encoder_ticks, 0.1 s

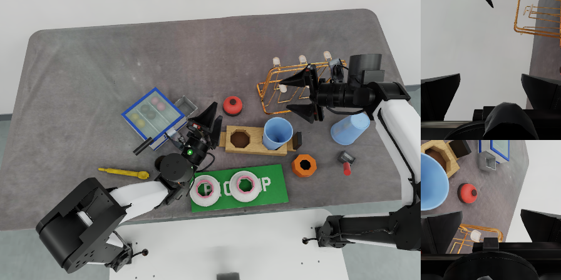R joints -4 88 70 -39 -50 52, 365 -193 203, 39 75 -53, 44 35 82, 85. L joints -48 97 30 77 -14 -94, 325 1 203, 82 -55 15, 5 -18 -98, 87. Camera 35 33 796, 35 -2 -94, -8 -100 -1
2005,3044,2840,1601,1478,2641,85,1500,3147,2394,2922,1891,982,87

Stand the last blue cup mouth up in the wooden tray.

1936,3064,2920,1374,1622,2533,85,1500,3147,2394,2922,1891,982,88
